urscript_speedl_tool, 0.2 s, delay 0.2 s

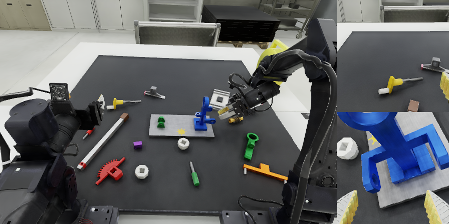R 215 431 496, -79 61 -7, 21 38 90, 54. L -226 308 405, 3 4 100, 100 -1 -3, 88. Camera 522, 2 65 76, 100 -4 0

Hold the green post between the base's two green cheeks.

speedl(in_tool([-0.041, -0.011, -0.010, -0.09, -0.27, 0.60]), a=5) # right
rq_move(116) # right
speedl(in_tool([0.000, 0.000, 0.000, 0.00, 0.00, 0.00]), a=5) # left
rq_move(0) # left
